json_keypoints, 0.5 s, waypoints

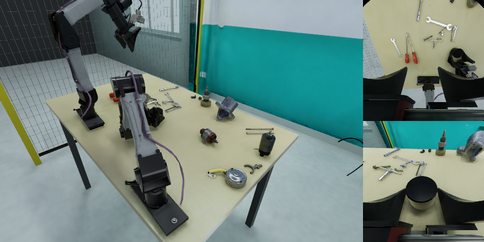R 266 104 29, 98 22 1, 22 -98 -1, 87. L 280 354 313, 49 1 -87, -1 -100 -1, 87. Camera -177 -644 529, 53 66 -53, 78 -63 0
{"right": {"points": [148.9, 78.2, 28.1, 254.5, 156.3, 29.3, 277.6, 51.8, 28.2]}, "left": {"points": [221.7, 352.9, 418.3, 279.5, 300.4, 312.7, 280.4, 407.4, 314.1]}}

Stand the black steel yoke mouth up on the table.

{"right": {"points": [149.9, 76.9, 34.1, 260.1, 135.8, 33.4, 274.5, 67.5, 32.6]}, "left": {"points": [221.7, 352.9, 418.4, 279.6, 300.4, 312.8, 280.4, 407.3, 314.2]}}
